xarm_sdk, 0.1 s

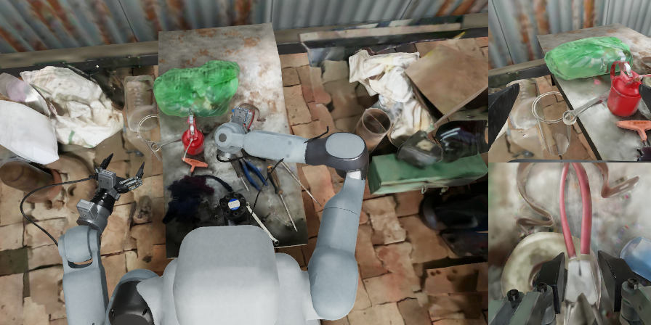R 594 -51 22, 47 -18 -86, -35 -94 1, 32. L 417 319 229, 92 -28 -27, -30 -95 -2, 101. Camera 8 -21 1276, 34 -2 -94, -3 -100 0
right.set_servo_cartesian([593.7, -50.7, 21.7, 179.6, -30.2, -20.3])
right.set_gripper_position(265)
left.set_servo_cartesian([416.8, 318.9, 228.8, -175.6, -74.2, -21.5])
left.set_gripper_position(850)

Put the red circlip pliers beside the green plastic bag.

right.set_servo_cartesian([594.1, -49.7, 17.4, 179.6, -30.1, -20.3])
right.set_gripper_position(277)
